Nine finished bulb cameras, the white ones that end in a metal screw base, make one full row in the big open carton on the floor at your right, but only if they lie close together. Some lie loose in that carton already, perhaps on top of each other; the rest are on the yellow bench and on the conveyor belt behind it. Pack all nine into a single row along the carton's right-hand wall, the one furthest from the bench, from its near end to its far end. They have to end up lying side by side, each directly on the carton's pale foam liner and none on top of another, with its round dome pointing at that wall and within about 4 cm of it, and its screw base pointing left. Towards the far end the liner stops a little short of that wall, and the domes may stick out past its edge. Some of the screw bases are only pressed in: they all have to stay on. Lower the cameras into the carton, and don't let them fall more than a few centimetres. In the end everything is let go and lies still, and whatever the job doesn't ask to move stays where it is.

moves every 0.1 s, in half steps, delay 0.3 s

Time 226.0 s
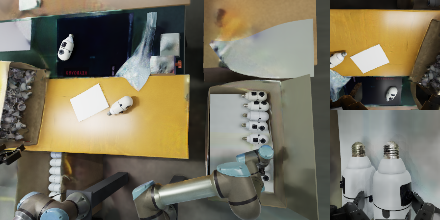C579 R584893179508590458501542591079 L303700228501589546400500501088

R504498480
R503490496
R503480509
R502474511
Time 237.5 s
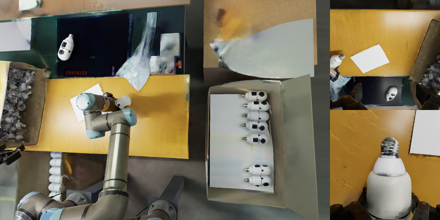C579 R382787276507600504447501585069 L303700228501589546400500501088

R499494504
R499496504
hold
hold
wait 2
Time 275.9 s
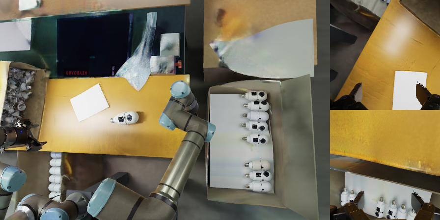C579 R486792260516594469491532594079 L309730237500600500451500587088

R452474485
R489494496
hold
hold
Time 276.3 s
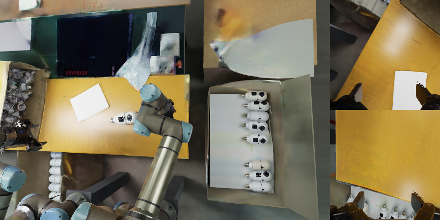C579 R460777256518594470490532594079 L309730237500600500451500587088

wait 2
R470502509506498499500
R391504527516498499500
R287508541530496503500
R207506535539494509500
R294504516527494507500
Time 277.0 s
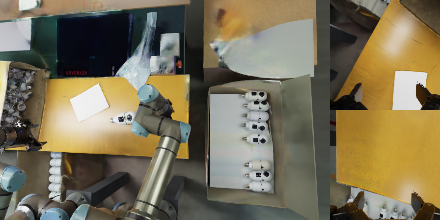C579 R456777256518594472489530595079 L309730237500600500451500587088

R296500494525496511500
R305498479522496512500
R296498469522494514500
R406498483509498508500
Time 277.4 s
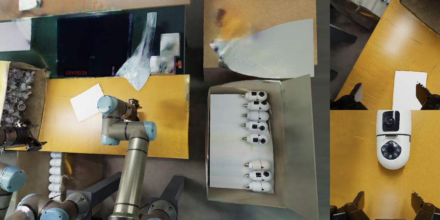C579 R415778261515598491486511598079 L309730237500600500451500587088

R477500494
hold
hold
hold
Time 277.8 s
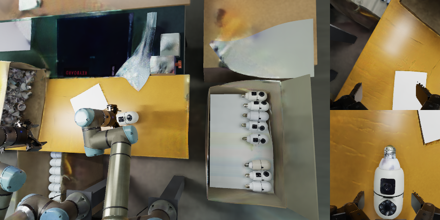C579 R388778257509600501483500599079 L309730237500600500451500587088

R502508502500500500509
R501516504500500500509
R503522505500500500508
R503524505
R504524503
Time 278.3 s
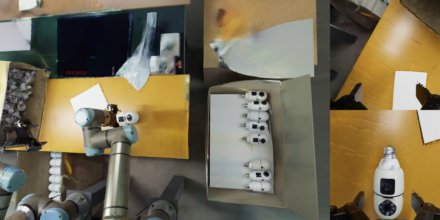C579 R388778258508600501484500599083 L309730237500600500451500587088

R502524502
R502526500
R502526500
R502522500
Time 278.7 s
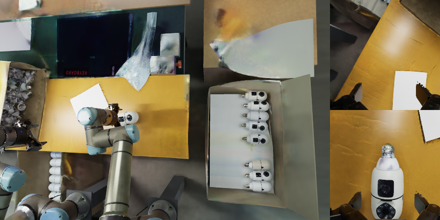C579 R388782258508600501484500599087 L309730237500600500451500587088

R502520500
R502518500
R502520498
R502516500
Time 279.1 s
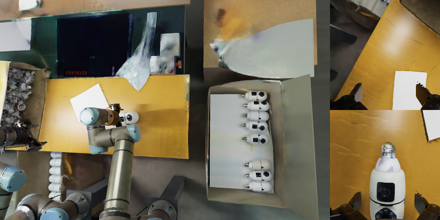C579 R389786259508600501484500599087 L309730237500600500451500587088

R502516500
R502514500
R502514498
R502512498
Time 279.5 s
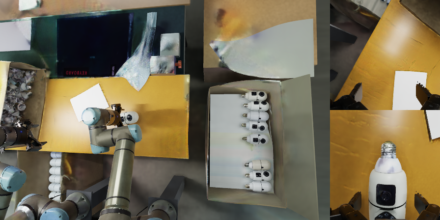C579 R389789259508600501484500599087 L309730237500600500451500587088

R502512500
R500510500
R500510500
R500508498
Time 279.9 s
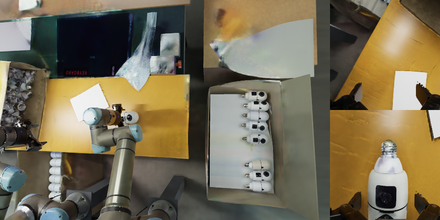C579 R389791259508600501484500599087 L309730237500600500451500587088

R500508498
R500508498
R502508500
R502508500
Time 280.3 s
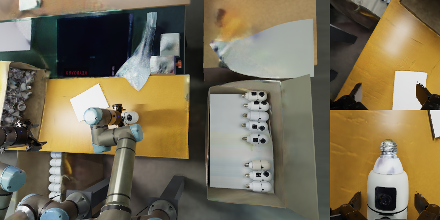C579 R389792259508600501484500599087 L309730237500600500451500587088

R502508500
R500508498
R500508498
R500508498
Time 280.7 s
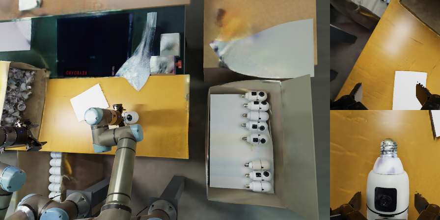C579 R389793259508600501484500599087 L309730237500600500451500587088

R500508500
R500508500
R500506500
R500504500
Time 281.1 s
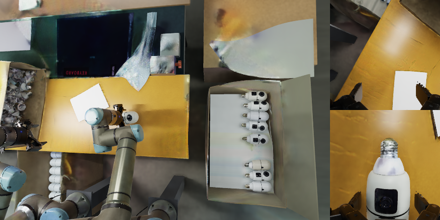C579 R389794259508600501484500599087 L309730237500600500451500587088

hold
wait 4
R500502500500502500460
R500500500500502500460
R500500500500502500460
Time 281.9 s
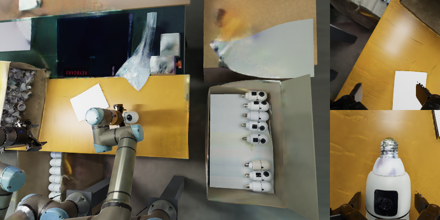C579 R389794259508600501484501599087 L309730237500600500451500587088

R500500500500500500460
R500500500500500500460
R500500500500500500460
R500500500500500500460
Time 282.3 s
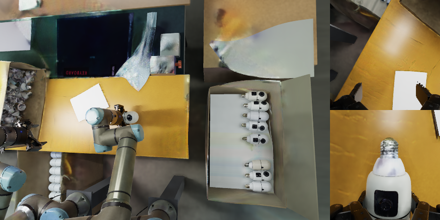C579 R389795259508600501485501599069 L309730237500600500451500587088

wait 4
R500488500
R500476500
R500466500
R499464504
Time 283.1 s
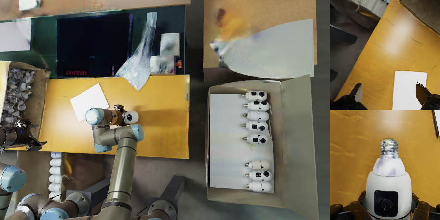C579 R389795259508600501484501599069 L309730237500600500451500587088

R499464504
R499464504
R500476502
R500488502
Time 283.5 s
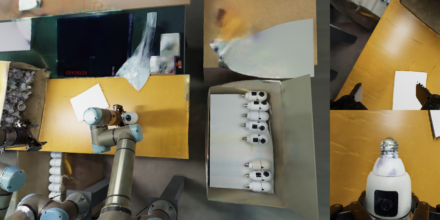C579 R389790258509600500484501599069 L309730237500600500451500587088

R500496502
R500496502
R500496502
R500496502
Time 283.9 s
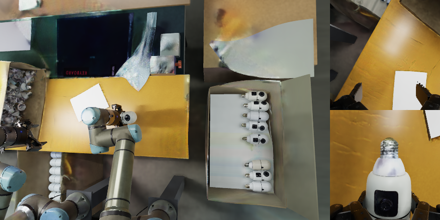C579 R389787258509600500484501599069 L309730237500600500451500587088

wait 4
R520500512
R576500540502504498490
R660502571502508498490
R740504590501512496490
R798506582501514496490
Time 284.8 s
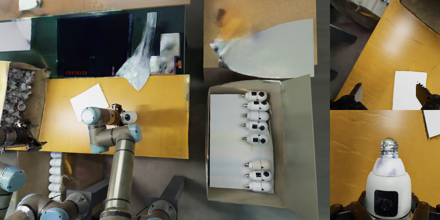C579 R392786260508600501485500599069 L309730237500600500451500587088

R705504547501508496490
R717506525501510496490
R741504507499510496490
R717504504499510496490
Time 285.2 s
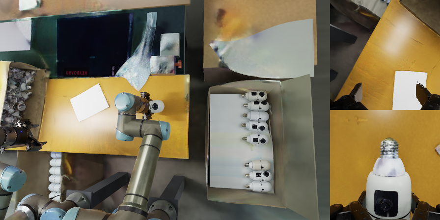C579 R433786274511599502492499600069 L309730237500600500451500587088

R684506484498508498490
R661506476498506498490
R668504471498508498490
R572504484
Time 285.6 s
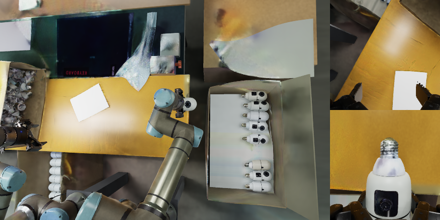C579 R471786276513599501497499600069 L309730237500600500451500587088

R517504495
R500504500
R500504500
R500504500
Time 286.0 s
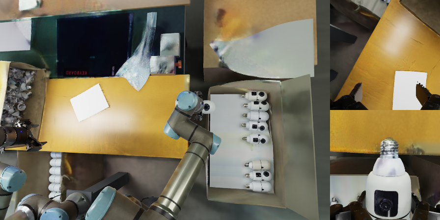C579 R493786272514599500501500600069 L309730237500600500451500587088

hold
hold
hold
hold
R516512501
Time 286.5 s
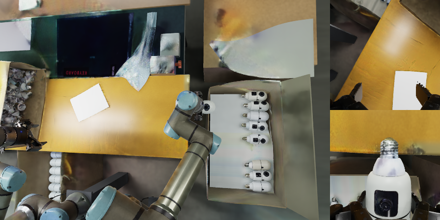C579 R493787272514599500501500600069 L309730237500600500451500587088

R565544500
R634594492
R700644471
R743686438
R666630449
R671648419
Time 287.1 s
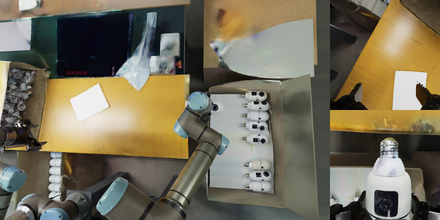C579 R508797272514599500501500600069 L309730237500600500451500587088

R688680381
R668660388
R641662369
R634674341
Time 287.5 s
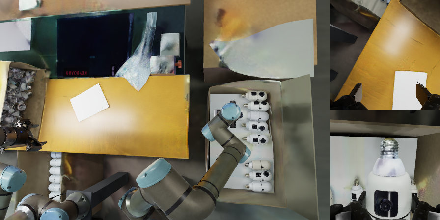C579 R543825260514599500500500600069 L309730237500600500451500587088

R618654355
R582636360
R564630361
R567652333
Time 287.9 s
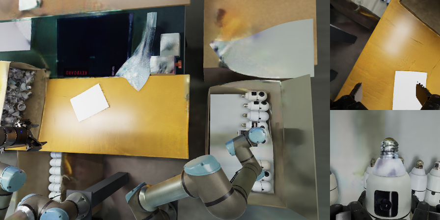C579 R572858233514599500501500600069 L309730237500600500451500587088

R531594396
R512542453
R502510488
hold
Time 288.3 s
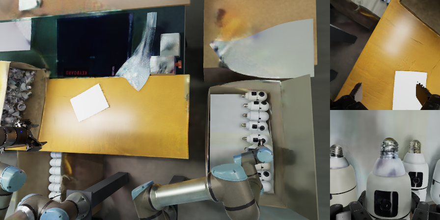C579 R584882208514599500501500600069 L309730237500600500451500587088

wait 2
R494510501500500502490
R490518500501500506490
R484526499500500510490
R486526499500500510490
R490518498
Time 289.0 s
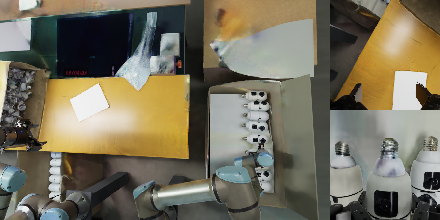C579 R584886205514599500501500600069 L309730237500600500451500587088

R496518499
R498518500
R500516500
R500514500
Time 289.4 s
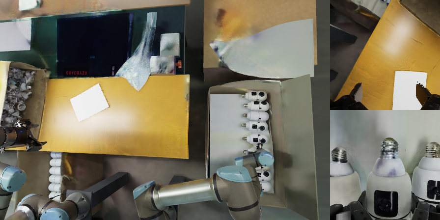C579 R582889205509600500501500600069 L309730237500600500451500587088

R500514500
R500516500
R500514500
R500512500
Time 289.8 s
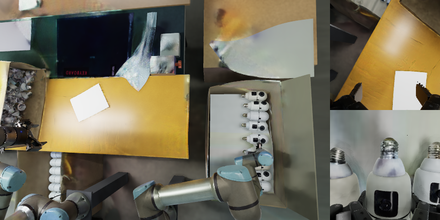C579 R582892205509600500501500600069 L309730237500600500451500587088

R500512500
R502510500
R500508500
R500508500
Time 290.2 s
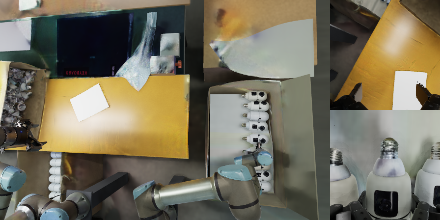C579 R582894205509600500501500600069 L309730237500600500451500587088

R500508500
R500508500
R500506500
R500506500
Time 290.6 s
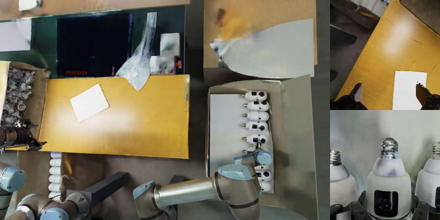C579 R582896205509600500501500600069 L309730237500600500451500587088

R500506502
R501506504
R501504506
R501504504
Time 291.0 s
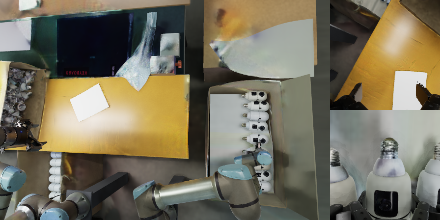C579 R582897205509600500501500600069 L309730237500600500451500587088

R500502500
R501502496
R501502496
R502502498
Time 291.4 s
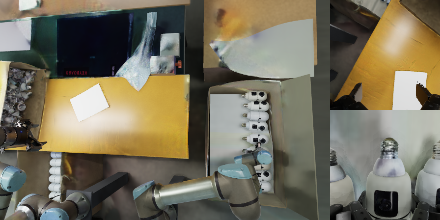C579 R582897205509600500500500600069 L309730237500600500451500587088

R502504500
R504504503
R502504502
hold
hold
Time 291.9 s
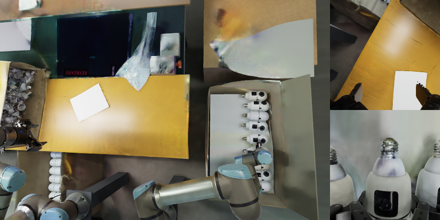C579 R583898205509600500501500600069 L309730237500600500451500587088

hold
hold
R500502500500500500514
R500500500500500500507
R500500500500500500507
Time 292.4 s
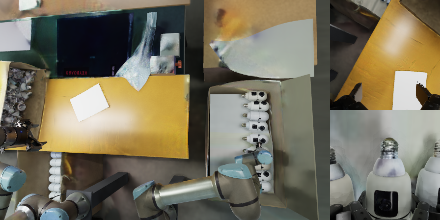C579 R583898205509600500501500600069 L309730237500600500451500587088

hold
hold
hold
hold
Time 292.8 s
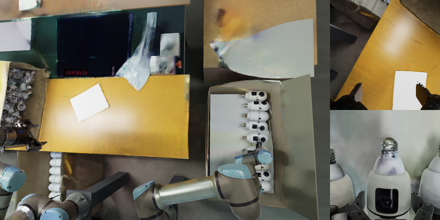C579 R583898205509600500501500600076 L309730237500600500451500587088

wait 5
R500490500
R498480500
R498472500
R498472500
R498472500
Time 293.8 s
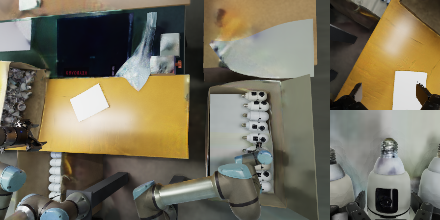C579 R583897205509600500501500600076 L309730237500600500451500587088

R498472500
R498472500
R498472500
R498474500
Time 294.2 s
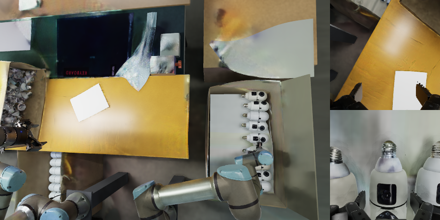C579 R582892205509600500501500600076 L309730237500600500451500587088

R498472502
R498482502
R500492500
hold
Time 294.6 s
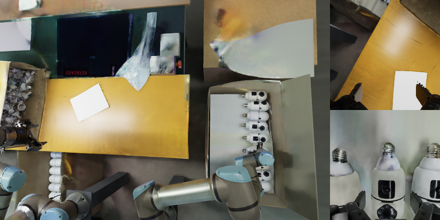C579 R582887205509600500501500600076 L309730237500600500451500587088

hold
R504486503
R514444513
R524382527
R527320539
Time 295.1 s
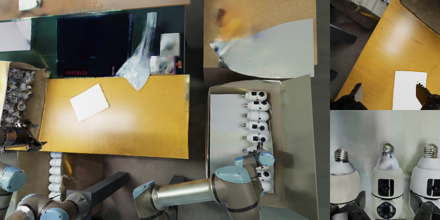C579 R582885205509600500501500600076 L309730237500600500451500587088

R518276546
R502248545
R479236539
R458240531
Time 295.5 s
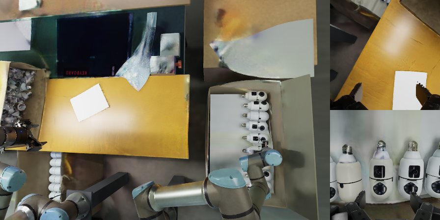C579 R585863210508600500501500600076 L309730237500600500451500587088

R442262520
R435298513
R440346504
R459404503
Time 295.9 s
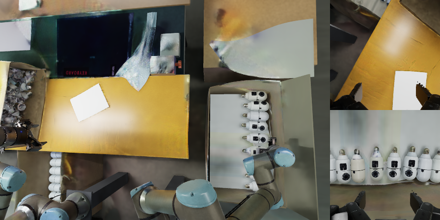C579 R581816217508600500501500600076 L309730237500600500451500587088

R480460498
R494492501
hold
hold
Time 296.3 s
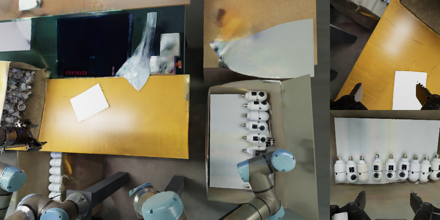C579 R572790218509600500501500600076 L309730237500600500451500587088

hold
hold
hold
hold
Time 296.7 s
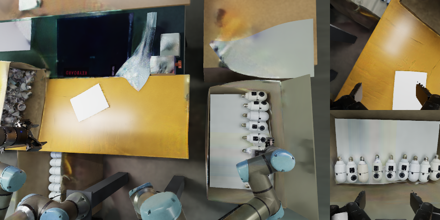C579 R571790218509600500501500600076 L309730237500600500451500587088

hold
hold
hold
hold
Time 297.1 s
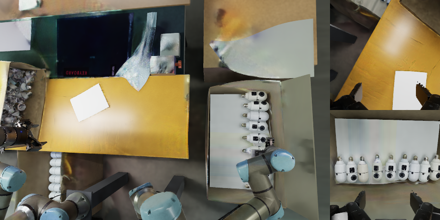C579 R571790218509600500501500600076 L309730237500600500451500587088

hold
hold
hold
hold
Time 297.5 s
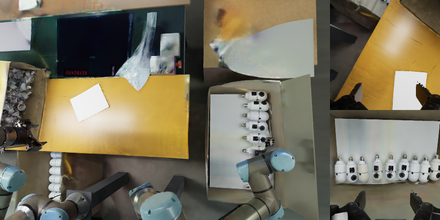C579 R571790218509600500501500600076 L309730237500600500451500587088

done
